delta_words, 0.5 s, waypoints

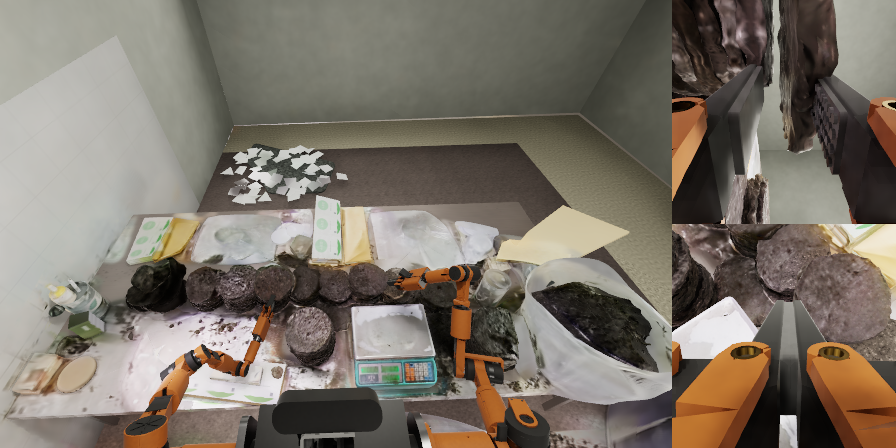R 198 1065 665, -52 77 38, 59 0 81, 0. L -335 1276 714, 22 1 98, 0 -100 1, 24. Camera 1447, -2 73 69, 100 3 0

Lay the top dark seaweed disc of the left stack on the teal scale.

R right 0 L open 29
